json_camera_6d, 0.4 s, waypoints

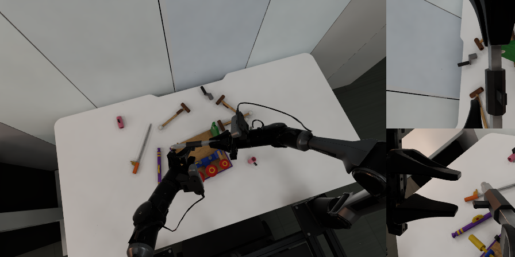R 67 48 703, -93 13 34, 16 -68 71, 12. L -12 86 674, 42 -61 67, 29 79 54, 36. Camera 916, 0 -31 -95
{"right": {"position": [0.067, 0.048, 0.703], "rotation": [-0.322, -0.722, -0.613, 0.163, -0.680, 0.715], "gripper": 0.012}, "left": {"position": [-0.012, 0.086, 0.674], "rotation": [0.860, 0.037, -0.509, 0.286, 0.791, 0.540], "gripper": 0.036}}

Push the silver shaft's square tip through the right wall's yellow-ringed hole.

{"right": {"position": [0.069, 0.016, 0.694], "rotation": [-0.337, -0.510, -0.791, 0.137, -0.858, 0.495], "gripper": 0.000}, "left": {"position": [-0.050, 0.054, 0.637], "rotation": [0.908, -0.019, -0.418, 0.311, 0.700, 0.643], "gripper": 0.044}}
